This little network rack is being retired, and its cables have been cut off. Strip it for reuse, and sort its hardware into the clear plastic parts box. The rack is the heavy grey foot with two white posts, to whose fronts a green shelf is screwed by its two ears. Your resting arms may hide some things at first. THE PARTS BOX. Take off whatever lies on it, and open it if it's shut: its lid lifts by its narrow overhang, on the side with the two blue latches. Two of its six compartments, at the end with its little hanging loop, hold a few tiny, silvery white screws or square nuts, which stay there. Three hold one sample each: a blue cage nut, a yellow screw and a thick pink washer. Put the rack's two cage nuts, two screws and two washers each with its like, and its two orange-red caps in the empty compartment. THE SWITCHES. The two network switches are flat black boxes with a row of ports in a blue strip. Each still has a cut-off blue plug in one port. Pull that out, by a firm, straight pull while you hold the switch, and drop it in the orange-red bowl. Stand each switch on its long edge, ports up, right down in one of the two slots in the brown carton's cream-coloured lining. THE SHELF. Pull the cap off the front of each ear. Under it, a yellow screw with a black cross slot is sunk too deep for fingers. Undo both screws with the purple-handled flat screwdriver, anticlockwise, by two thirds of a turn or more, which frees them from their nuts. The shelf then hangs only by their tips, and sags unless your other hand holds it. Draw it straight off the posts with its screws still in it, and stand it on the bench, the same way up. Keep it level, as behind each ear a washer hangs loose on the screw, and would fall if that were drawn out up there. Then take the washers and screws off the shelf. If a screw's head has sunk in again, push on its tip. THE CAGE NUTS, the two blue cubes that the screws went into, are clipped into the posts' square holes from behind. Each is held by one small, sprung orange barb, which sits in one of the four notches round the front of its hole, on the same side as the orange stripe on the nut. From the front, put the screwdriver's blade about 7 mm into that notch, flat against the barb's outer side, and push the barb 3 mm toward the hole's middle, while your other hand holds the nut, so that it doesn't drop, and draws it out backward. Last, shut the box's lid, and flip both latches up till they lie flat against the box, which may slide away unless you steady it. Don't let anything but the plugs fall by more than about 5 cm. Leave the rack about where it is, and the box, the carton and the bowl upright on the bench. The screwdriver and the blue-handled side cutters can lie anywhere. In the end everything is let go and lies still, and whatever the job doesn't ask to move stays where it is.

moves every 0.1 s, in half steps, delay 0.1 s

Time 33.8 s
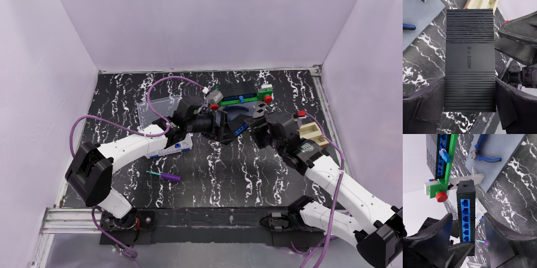C559 R538683366482554582539580455048 L520687362583545532555443439066

R487502517
R490504518
R490510518
R492510514
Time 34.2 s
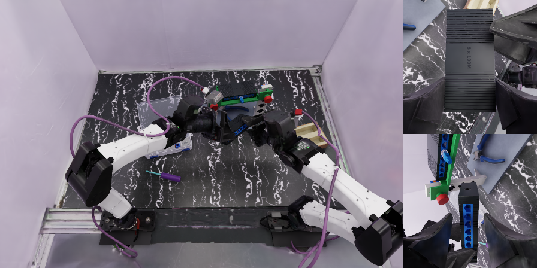C559 R536683369482553583538581456048 L520687362583545532555443439066

R491510513
R493508511
R495508510502500499466
R495506508500500500466
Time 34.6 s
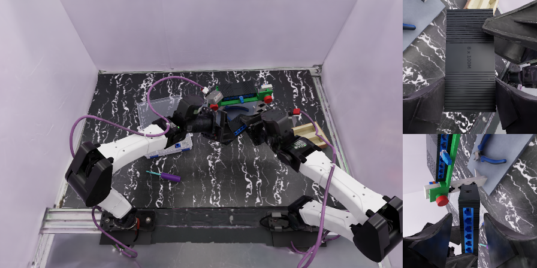C559 R535684370482553583538582456044 L520687362583545532555443439066

R499504506500500500475
R498504504502500499488
R498504504502500499488
R498504504502500499488
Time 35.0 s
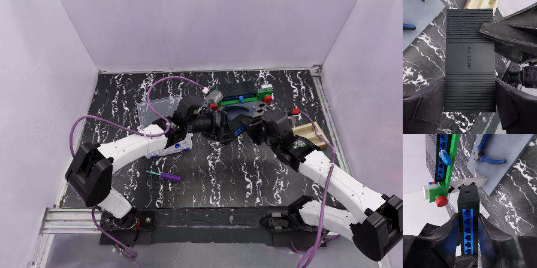C559 R535685370482553583538582456027 L520687362583545532555443439066

R498502504
R498502504
hold
hold
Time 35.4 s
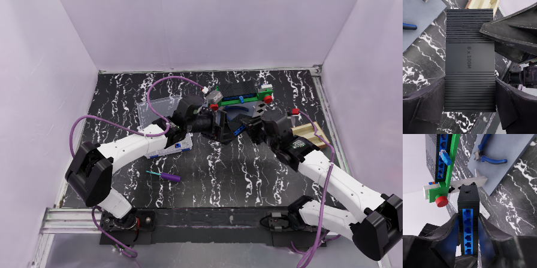C559 R535685371481553583538582457027 L520687362583546532555443439066

L503498498
L503498498
L503498498
L503500498
L503500498
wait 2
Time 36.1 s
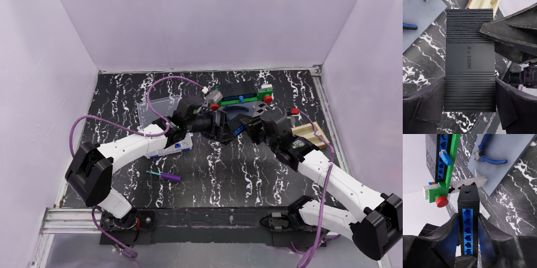C559 R535685371481552583538582457027 L520687362583546533555443439066

hold
hold
L503498498501500497522
L503498498499500498522
L503500498499500498519
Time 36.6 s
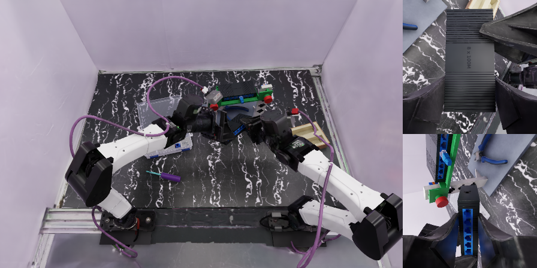C559 R535685371482553583539581457027 L520687362583545533555443439075

R502494499 L497508499
R501490497 L494510502
R501490497 L494510502
R501492497 L494510499
R499492498 L476490503
R499494498 L459470507
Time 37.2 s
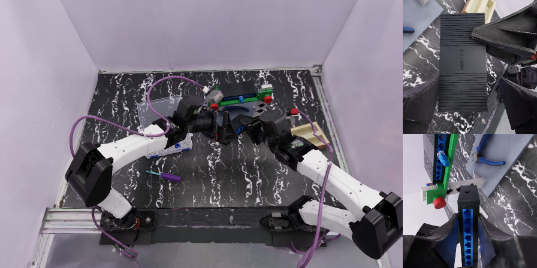C559 R535686371483553583539581457027 L521686362584544532554443438086

L444452509
L436436515
L453452511
L471482502502504506500
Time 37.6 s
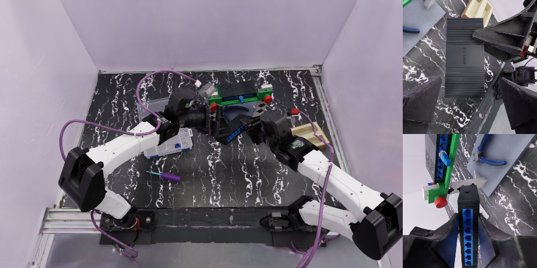C559 R535685371482552583539581457027 L515678363584542534553441439086

L485510495499504510500
L491522496498504511500
L491520501498502508500
L492516503500502507500
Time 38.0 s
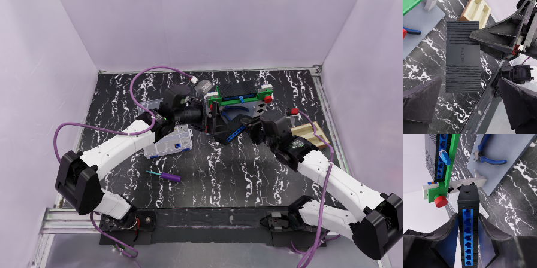C559 R535685371482553583539581457027 L513675363584542533553441439086

L495512503500500507500
L496510505
L497506507
L500504507
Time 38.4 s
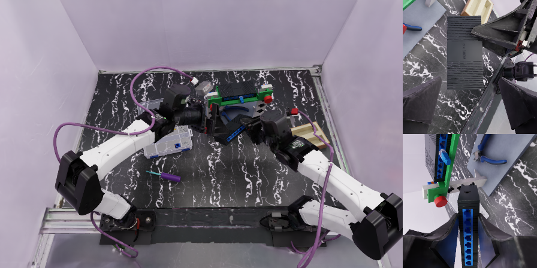C559 R535685371482553583539581457027 L512676362584545531554443438086

L500506507
L500506507
L500506504
L500502504
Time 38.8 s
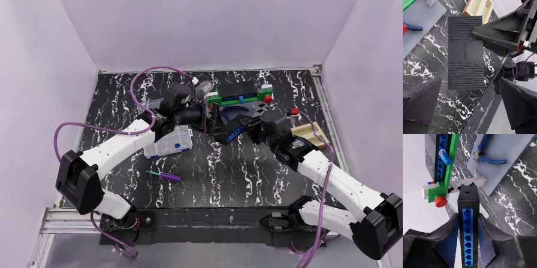C559 R535685371482553583539581457027 L512677363583545531554443438086

hold
hold
hold
hold
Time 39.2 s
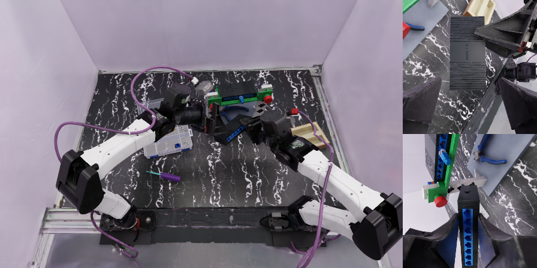C559 R535685371482553583539581457027 L512677363583546532555443439086

hold
R530502507491504496490
R560506512481508493490
R581506515475510490490
R588504515471508488490
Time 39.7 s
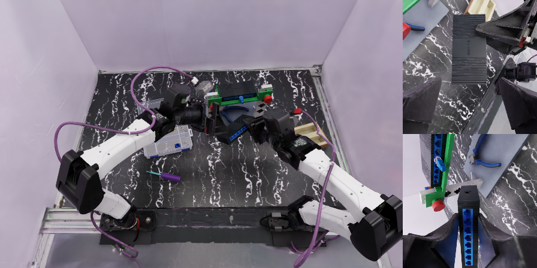C559 R540686372485556581537579452027 L512677363583546532555443439086

R582512510467502485490
R577522506463500483490
R579526502460498482490 L508496509510508501500
R579524502462498484490 L516492518518514503500
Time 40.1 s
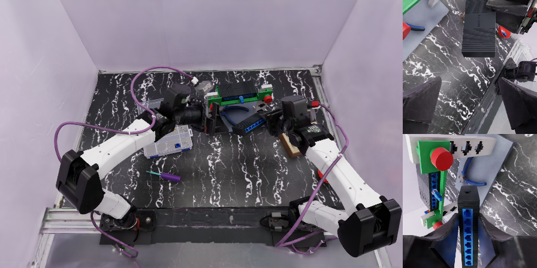C559 R555685376495567574536571439027 L512677363583545532555443439086

R578522500463498486490 L522490524525518506500
R580522499463498486490 L525490524530522507500
R582522498460498485490 L526488522533524507500
R579520497461498487490 L526488519531526509500
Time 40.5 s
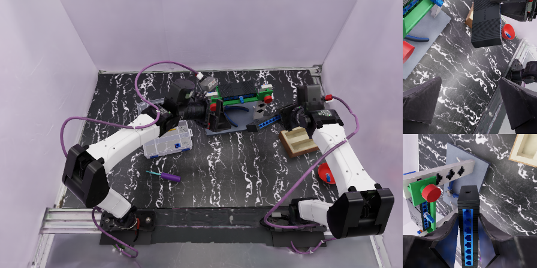C559 R568687379503578563536558427027 L515676368583545533553451431086

R582520498461500487490 L526490519532526510500
R582520495459500488490 L526492519532528510500
R579520495459500488490 L523496514531528511500
R582526495459502488490 L525498510531528511500
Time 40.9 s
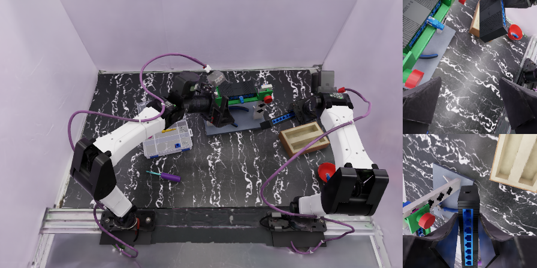C559 R582688382510586550535544417027 L519673374585542532548465420086

R583532493456502487490 L526498512531528511500
R582532491459502488490 L527498509531528511500
R581544494456504487490 L527498509531528511500
R579554495455504486490 L527502509530530514500
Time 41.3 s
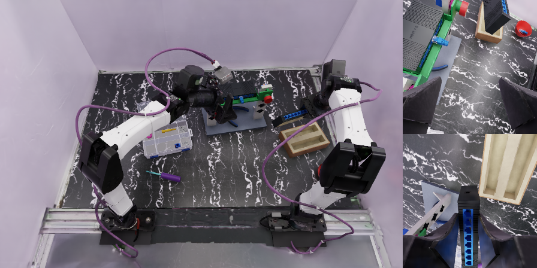C559 R594691385516592537533530411027 L522672379586541531542479412086

R572560495455504486490 L524502508529530512500
R572566495455506486490 L527502516533532515500
R570566491455506486490 L526506522536534515500
R558556487466504488490 L526508538529528512500
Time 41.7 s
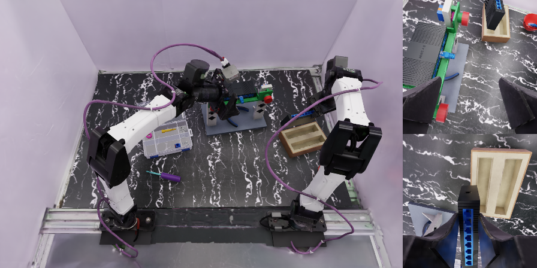C559 R604699389522595521530514406027 L526670384586541529533496406086

R543550482474502493490 L523512552518522510500
R526538474481498496490 L513520562507516507500
R516532476486498497490 L503526569502512506500
R511530476486496497490 L492524548499508506500
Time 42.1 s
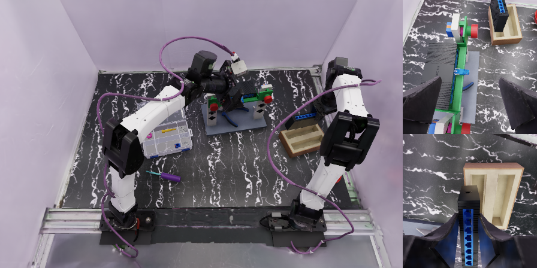C559 R609704391525596514528506404027 L531670393587541526525507403086

R508530476485498498490 L490524537498508504500
R508520479486496497490 L494518525497508502500
R508518479486498497490 L498512527498510501500
R507518477487498499490 L497512518496508500500
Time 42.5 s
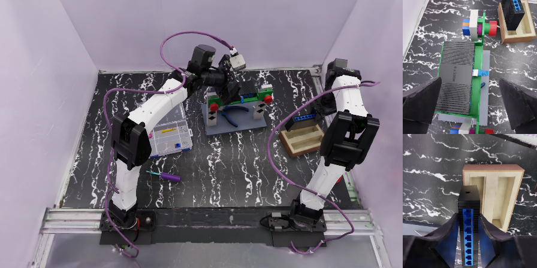C559 R610706390525596514529506404027 L530672402587542526525508404086

R507518477486498500490 L494518516495508503500
R505518478486498500490 L495518508494508502500
R504516481488498500490 L498514508496508500500
R501508483491498501490 L495514508496506500500
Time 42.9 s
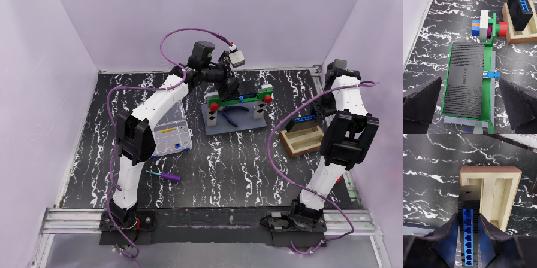C559 R610707389526596511529503404027 L530673407587542526524508403086

R500502488 L495514503495506503500
R500498493 L496512505497506502500
R498498497 L496512505497506502500
L496512500496506500500
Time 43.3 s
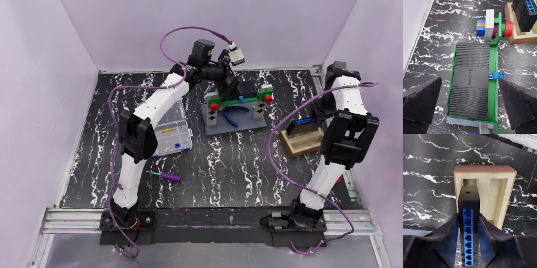C559 R611708388526596508530500405027 L530674409587542526524509403086

L496514500494506502500
L496514500494506502500
L498510497496506500500
L497512492496506500500
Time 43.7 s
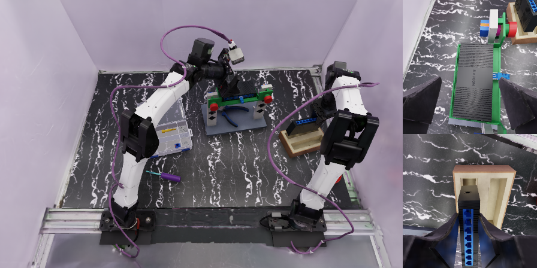C559 R611708387526596508530499405027 L530674411587542526525509403086

L496512490494506502500
L496512490496506500500
R499496503 L496512490496506500500
R499496503 L497510492497506502500
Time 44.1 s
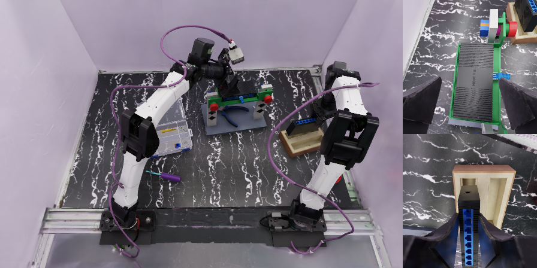C559 R611708387526596507530499405027 L530674411587542525524508403086

R499496503 L497512492
R499496503 L498512494
R499496503 L499506498
L500504500
